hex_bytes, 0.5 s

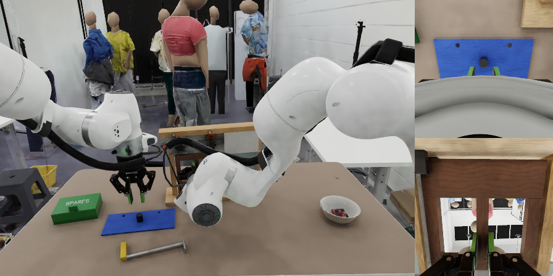R -57 452 865, -10 13 99, -99 0 -10, 16. L -247 488 730, -1 100 2, 99 1 10, 34. Camera 581, -2 37 93, 100 4 0

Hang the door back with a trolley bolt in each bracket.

800800800800800800FFD8077F38CB7FC7EB8039DE
